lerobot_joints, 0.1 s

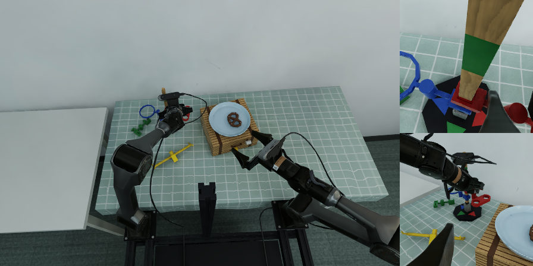R joints 42 42 -18 -1 -10 1, 204 -115 264, 75 64 -13, 64 -76 -8, 100. L joints -28 109 -72 58 28 -83, 466 136 134, 75 4 -66, 9 -100 3, 31. Camera -155 49 981, 50 -1 -87, -7 -100 -2
{"right_j1.pos": 41.8, "right_j2.pos": 42.2, "right_j3.pos": -18.1, "right_j4.pos": -0.6, "right_j5.pos": -10.4, "right_j6.pos": 0.9, "right_grip.pos": 100, "left_j1.pos": -27.9, "left_j2.pos": 109.0, "left_j3.pos": -71.9, "left_j4.pos": 57.8, "left_j5.pos": 27.6, "left_j6.pos": -82.7, "left_grip.pos": 31}

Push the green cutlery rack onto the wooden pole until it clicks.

{"right_j1.pos": 41.8, "right_j2.pos": 42.2, "right_j3.pos": -18.1, "right_j4.pos": -0.6, "right_j5.pos": -10.4, "right_j6.pos": 0.9, "right_grip.pos": 100, "left_j1.pos": -28.6, "left_j2.pos": 107.0, "left_j3.pos": -70.6, "left_j4.pos": 56.8, "left_j5.pos": 28.5, "left_j6.pos": -81.8, "left_grip.pos": 32}
